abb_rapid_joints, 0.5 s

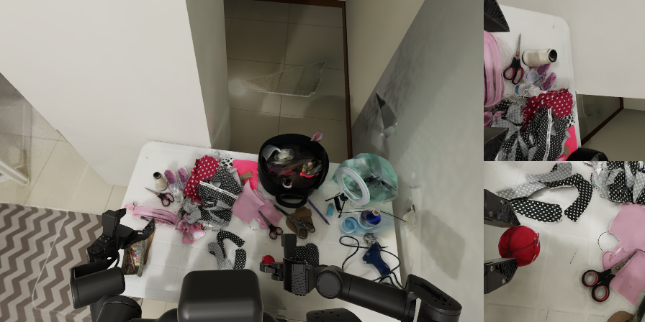R joints -32 -77 77 -142 -111 13 -47, 240 -143 94, 26 33 -91, 12 -94 -31, 40. L joints 21 13 27 -154 -7 72 -48, 378 328 234, 79 -22 -57, -27 -96 -1, 108. Camera 55 -46 1269, 47 2 -88, 5 -100 0
T_ROB_R: MoveAbsJ [-32.2,-77.1,76.8,-141.7,-110.9,13.1,-47.3], vmax, fine, tool0;
T_ROB_R: g_MoveTo 39.8;
T_ROB_L: MoveAbsJ [21.1,12.7,27.1,-153.6,-6.6,72.2,-48.3], vmax, fine, tool0;
T_ROB_L: g_MoveTo 108.0;

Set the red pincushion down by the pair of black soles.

T_ROB_R: MoveAbsJ [-30.4,-91.3,78.3,-139.8,-102.1,18.4,-28.0], vmax, fine, tool0;
T_ROB_R: g_MoveTo 28.9;
